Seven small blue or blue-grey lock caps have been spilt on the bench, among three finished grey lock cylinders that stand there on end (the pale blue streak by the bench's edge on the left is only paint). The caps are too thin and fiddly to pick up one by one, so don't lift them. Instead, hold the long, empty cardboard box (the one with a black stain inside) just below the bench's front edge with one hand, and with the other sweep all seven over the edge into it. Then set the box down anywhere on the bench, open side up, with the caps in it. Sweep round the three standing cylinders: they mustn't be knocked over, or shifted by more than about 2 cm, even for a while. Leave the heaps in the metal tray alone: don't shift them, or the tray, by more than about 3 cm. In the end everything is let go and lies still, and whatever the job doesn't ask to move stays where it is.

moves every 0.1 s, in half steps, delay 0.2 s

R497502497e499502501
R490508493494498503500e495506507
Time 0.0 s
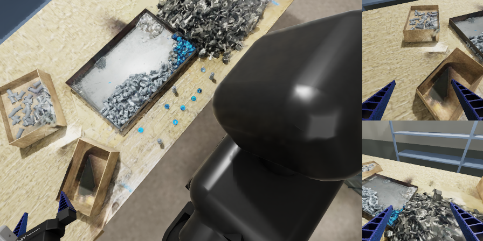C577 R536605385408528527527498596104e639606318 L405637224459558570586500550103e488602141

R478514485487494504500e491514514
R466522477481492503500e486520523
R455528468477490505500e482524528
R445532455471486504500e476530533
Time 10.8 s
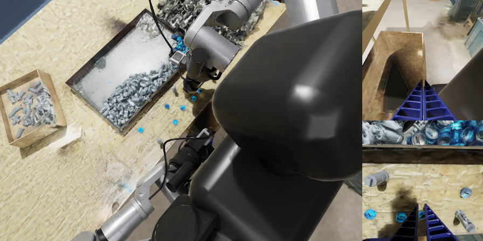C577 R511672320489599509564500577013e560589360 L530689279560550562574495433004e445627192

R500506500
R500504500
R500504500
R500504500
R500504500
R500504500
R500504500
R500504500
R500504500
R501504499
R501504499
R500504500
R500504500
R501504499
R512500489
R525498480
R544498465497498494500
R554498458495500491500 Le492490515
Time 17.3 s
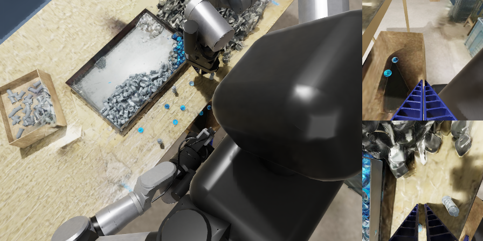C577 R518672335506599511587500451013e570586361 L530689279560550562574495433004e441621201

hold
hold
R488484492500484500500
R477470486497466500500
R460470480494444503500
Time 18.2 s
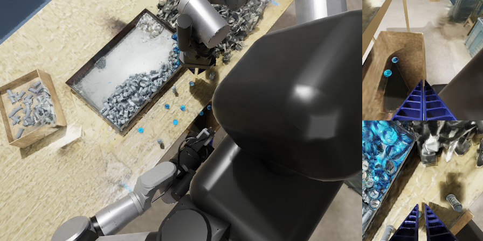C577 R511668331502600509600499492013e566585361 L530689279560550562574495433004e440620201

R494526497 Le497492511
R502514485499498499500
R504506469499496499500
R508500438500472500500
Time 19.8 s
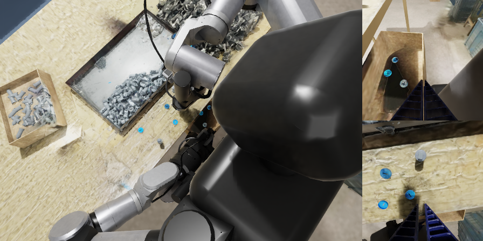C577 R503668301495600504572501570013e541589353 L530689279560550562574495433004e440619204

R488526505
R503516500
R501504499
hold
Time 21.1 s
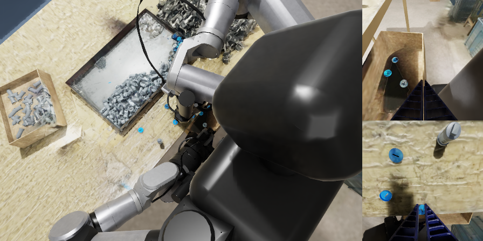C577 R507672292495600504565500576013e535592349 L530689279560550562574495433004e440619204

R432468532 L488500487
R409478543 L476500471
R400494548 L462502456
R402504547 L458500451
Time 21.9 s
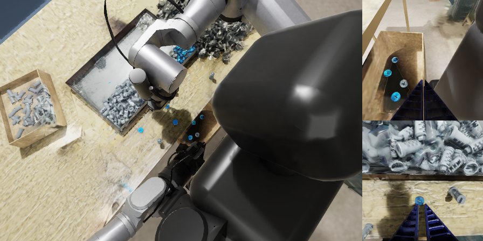C577 R483669303494600504563500578013e531591346 L521688267561550562573495432004e441612186

R512516489 L480500481
R523506481 L492502494
R547502462
R565500449
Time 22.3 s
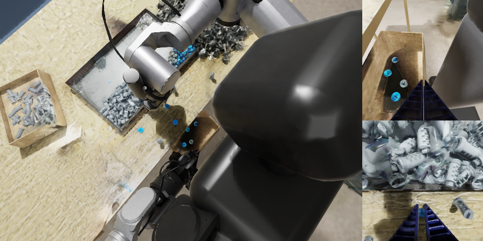C577 R482672303494600504564500577013e529593345 L515689261560550562574495433004e444608176

R573500441
R572500442
R572500442499498499500
R571500441
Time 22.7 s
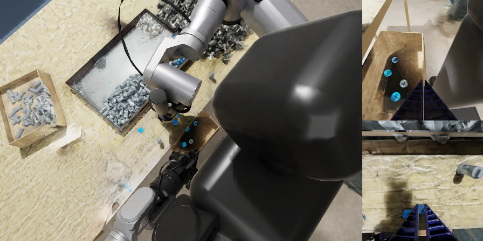C577 R494672292495600504565500576013e530593345 L515689261560550562574495433004e444608176

R530484470
R487468498
R441470519
R420480525503502503500
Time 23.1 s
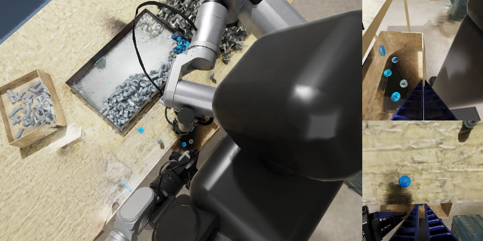C577 R504671284496600503564500577013e527592343 L515689261560550562574495433004e444608176

R428500522
R443518517
R471526510
R493526504
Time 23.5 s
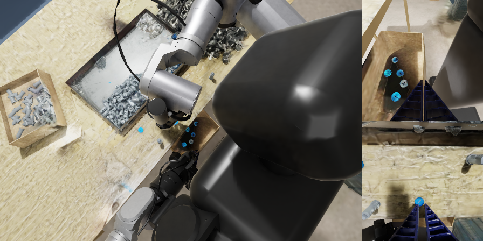C577 R490668288494600504564501577013e526591341 L515689261560550562574495433004e444608176

R513516491
R523506481
R537500469
R544500462
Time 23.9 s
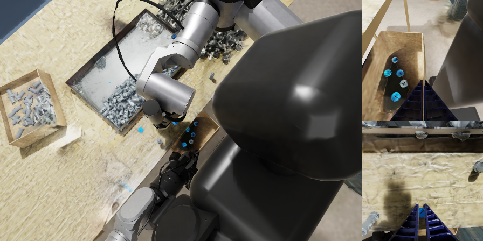C577 R490672288494600504565500576013e525593340 L515689261560550562574495433004e444608176

R547500460499496499500
R548500461
R514474477499488499500
R478450491500480500500
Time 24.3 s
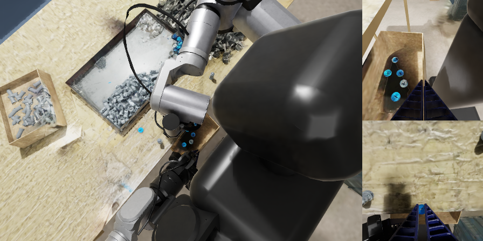C577 R498672280495600504565500576013e523593339 L515689261560550562574495433004e444608176

R428434498501464504500
R405432497501446501500
R383456496500440503500
R374486496500434503500 Le494496508
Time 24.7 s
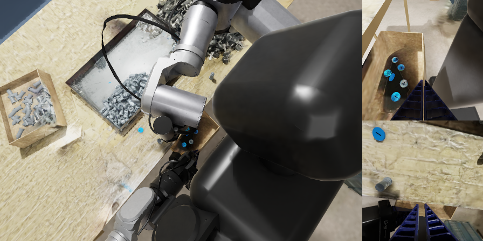C577 R492663278495600502544500590013e520589335 L515689261560550562574495433004e444608176

R378518497501434501500 Le494496508
R383536499501438501500
R408550500500452500500e470516435
R431554501500466500500e478518444
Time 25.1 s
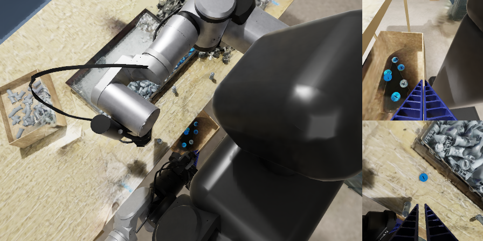C577 R467662277493600499494501600013e513589323 L515689261560550562574495433004e444607177

R464542506503484500500
R490530501
R514516506
R529506508500504500500
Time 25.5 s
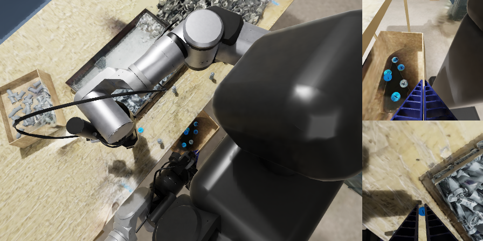C577 R456671277493600498473500596013e509593314 L515689261560550562574495433004e444607177

R560500518500520500500
R587500521500534500500
R601502516500540497500e537478570
R603502506500542497500e534478555
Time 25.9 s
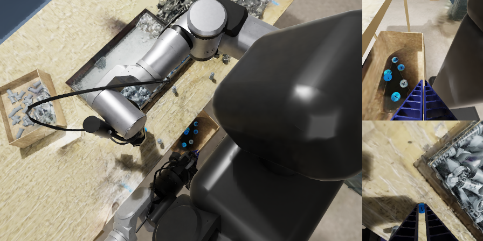C577 R464672279493600499486500599013e512593321 L515689261560550562574495433004e444607177

R602500499501542499500
R601500492500542500500
R600502482499540499500
R597502476500538497500
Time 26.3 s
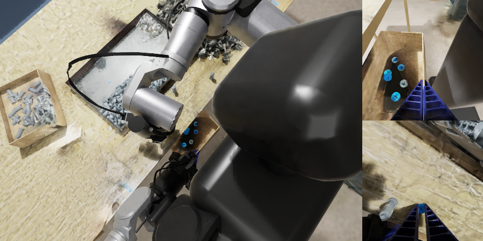C577 R485672280494600501520500598013e518589332 L515689261560550562574495433004e444607177

R556500484501518499500
R517500495
hold
hold
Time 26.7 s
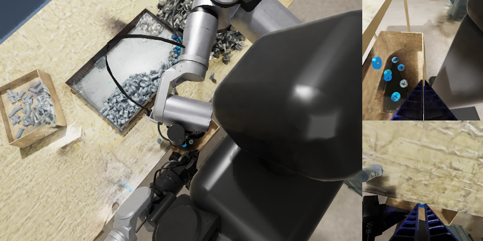C577 R499672276495600502539500592013e521588335 L515689261560550562574495433004e444607177

hold
hold
hold
hold
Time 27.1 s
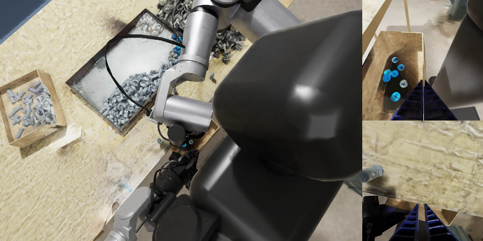C577 R499672276495600502539500592013e521588335 L515689261560550562574495433004e444607177

R504482507 L494500476
R507464513 L489500453
R500440521499506501500 L480500418499496499497
R499428525499510501500 L476498394499494499497
R489448524499526501500 L464498387496494498497
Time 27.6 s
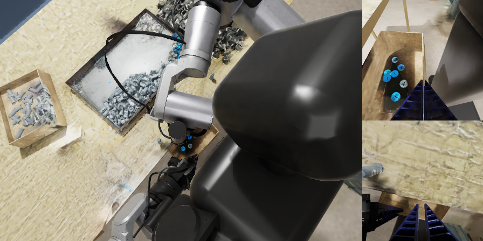C577 R500668278495600502540500592013e522585337 L513688254561549562573496432004e446603173

R484474518499540499500 L460492391497494500497
R485490514499536499500 L450466410
R485494511499526499500 L447442424501496501497
R493498507499512499500 L453416448505498506497
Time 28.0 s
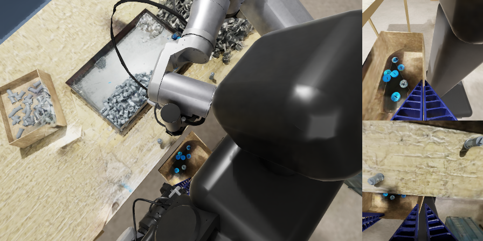C577 R499659282496600502557500582013e526581340 L506686232559549564575495435004e452588164

R497498503 L464404457507498507497
L467394467508498506497e618420451
L465396464505498506497e628438456
L446412462508496506497
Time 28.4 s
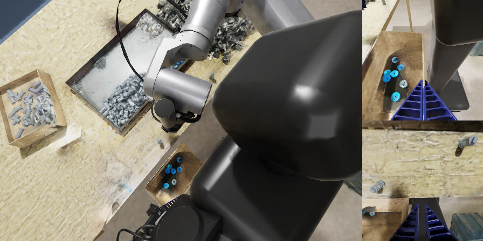C577 R497659283497600502563500577013e526580340 L498668221557549566576499435004e467569157

L433428450
L406452459500496503497
L389466474
L383484493500494503497e456528502
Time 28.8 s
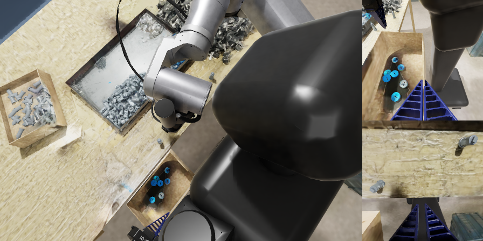C577 R498659283497600502563500577013e526580340 L487651212555547569577503437004e482561152

L381494506499492501497e444534507
L382502519497494500497
L383508529497494500497
L387518536497492500497
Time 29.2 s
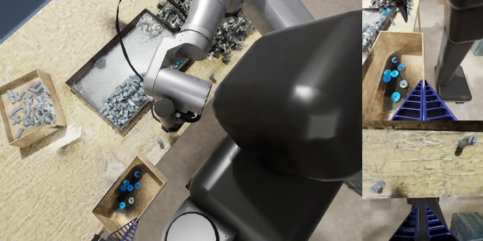C577 R498659283497600502564500577013e526580340 L463648211552548570580502440004e473567153

L389526536497492500497
L431540522
L468550510
L493540498
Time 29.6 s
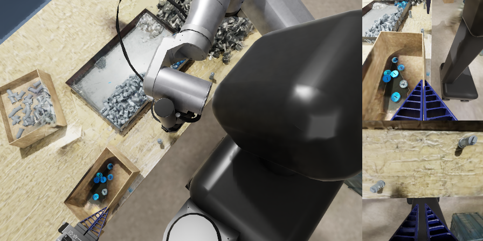C577 R497659283497600502564500577013e526580340 L442653218550549572582500443004e459575160

L496522498
L497510497
hold
hold
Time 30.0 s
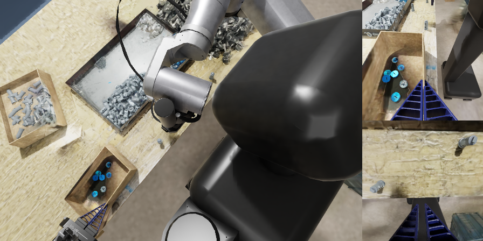C577 R497659283497600502564500577013e526580340 L440659219549549572582500443004e454579163

hold
L500500500500500500519
L500500500500500500519
L497486494500500500532
L492472488500500500520
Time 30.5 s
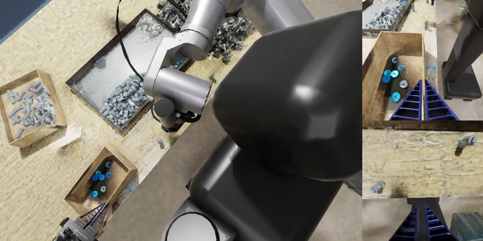C577 R497659283497600502564500577013e526580340 L440659219549549572582500443014e454579163

L482444481500500500511
L480424475
L484450485
L492482497
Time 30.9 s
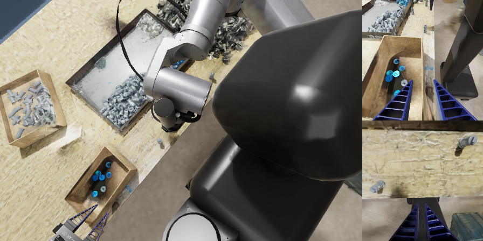C577 R497659283497600502564500577013e526580340 L438652216550549571582499443039e455577162

hold
hold
hold
hold
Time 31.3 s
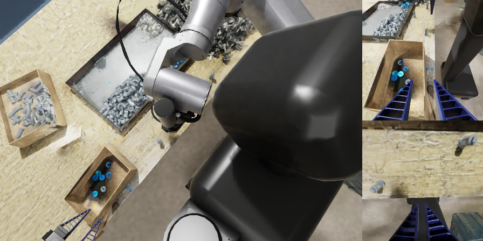C577 R497659283497600502564500577013e526580340 L437648214549549572582500443039e457576161

hold
hold
hold
hold
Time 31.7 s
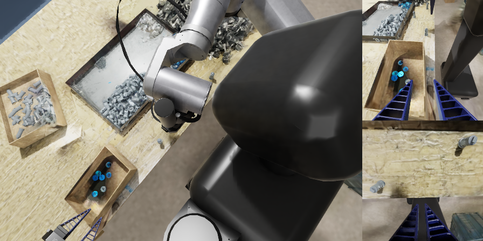C577 R497659283497600502564500577013e526580340 L437648214549549572582500443039e457576161

hold
hold
hold
hold
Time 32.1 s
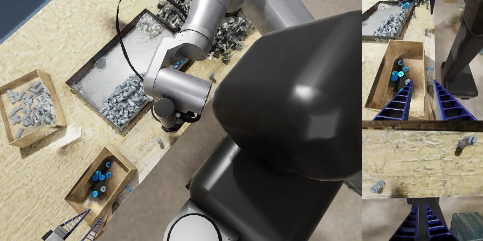C577 R497659283497600502564500577013e526580340 L437647214549549572582500443039e457576161

hold
hold
hold
hold
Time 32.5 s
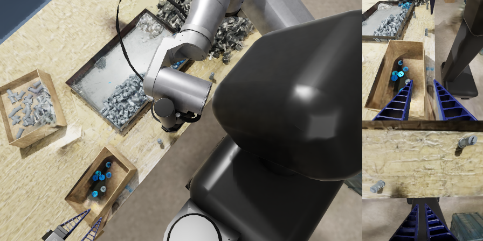C577 R497659283497600502564500577013e526580340 L437647214549549572582500443039e457576161

done
